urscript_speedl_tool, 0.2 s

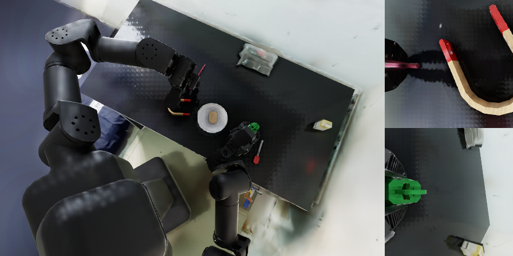R 244 790 168, 66 50 55, 64 0 -77, 40. L 2 791 374, 17 94 30, -87 0 50, 6. Camera 808, 0 98 21, 100 0 0

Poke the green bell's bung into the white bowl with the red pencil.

speedl(in_tool([0.000, 0.000, 0.000, 0.00, 0.00, 0.00]), a=5) # right
rq_move(255) # right
speedl(in_tool([-0.002, 0.001, 0.000, 0.00, -0.01, 0.01]), a=5) # left
rq_move(255) # left
